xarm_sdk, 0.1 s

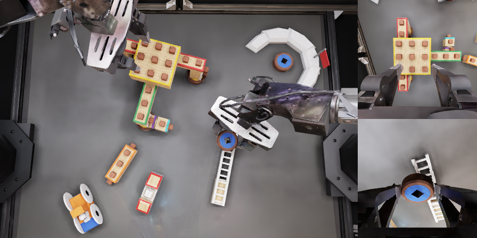R 50 -124 60, -19 10 -98, -54 -84 2, 51. L 211 77 197, -5 -28 -96, -96 27 -3, 53. Camera 3 0 712, 14 0 -99, 0 -100 0
right.set_servo_cartesian([50.1, -123.9, 59.5, 178.9, 12.3, -33.2])
right.set_gripper_position(765)
left.set_servo_cartesian([210.6, 76.7, 197.2, -178.1, -16.4, -106.1])
left.set_gripper_position(805)

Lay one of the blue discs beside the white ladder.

right.set_servo_cartesian([31.7, -92.1, 64.4, 180.2, 13.1, -37.4])
right.set_gripper_position(149)
left.set_servo_cartesian([210.5, 76.7, 197.0, -178.2, -16.4, -106.1])
left.set_gripper_position(818)
